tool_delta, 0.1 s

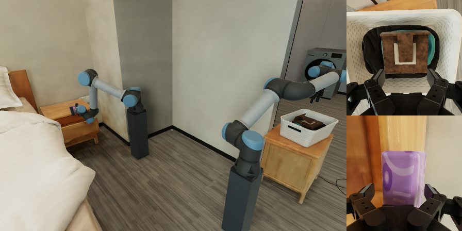R -998 845 1937, -53 38 76, -22 -93 31, 85. L 1103 570 1481, -1 100 0, 87 1 50, 72. Camera 1338, 0 42 91, 100 0 0

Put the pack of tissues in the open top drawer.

R500500501500500500498 L500500500500500500501
